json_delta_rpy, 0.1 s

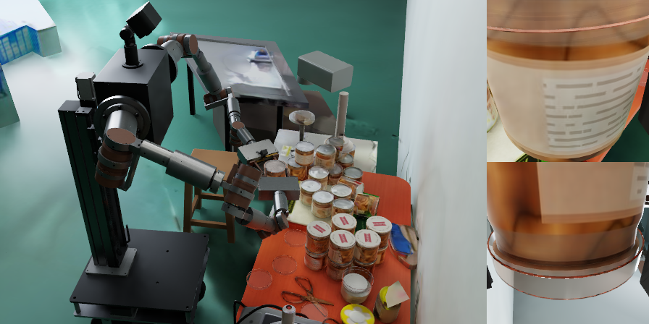R 460 -32 239, -12 99 -3, -99 -12 2, 71. L 434 42 197, 54 -83 -17, -84 -55 0, 71. Camera 493 -1562 1330, -8 82 -56, 99 10 0

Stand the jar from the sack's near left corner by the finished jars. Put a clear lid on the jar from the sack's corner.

{"right": {"position": {"x": 0.7, "y": -2.5, "z": -1.3}, "rotation": {"roll": -0.1, "pitch": 0.1, "yaw": -0.1}, "grip": 1.00}, "left": {"grip": 0.80}}
